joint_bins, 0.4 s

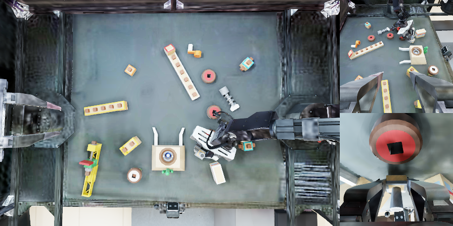R joints 3 9 38 -131 -32 -95, -113 -102 28, -42 27 -86, -52 -86 -2, 30. L joints -1 -62 41 0 58 -1, -1 257 310, -2 -79 -61, -100 3 0, 43. Camera -1 1 700, 4 2 -100, 1 -100 -2

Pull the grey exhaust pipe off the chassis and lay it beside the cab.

128 128 129 129 128 127 0 126 128 128 130 128 125 183
